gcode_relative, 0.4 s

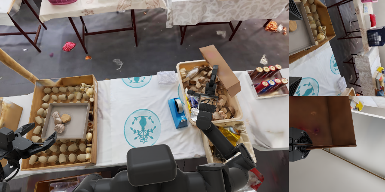R 606 -417 334, 91 -31 28, -16 36 92, 3. L 267 435 434, 75 -31 -58, -39 -92 -1, 108. Camera 56 3 1185, 41 0 -91, -4 -100 -2

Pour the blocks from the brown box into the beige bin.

T1 G91 G1 X-1.1 Y1.5 Z-0.2 A-0.7 B-0.1 C0.1 S0.0
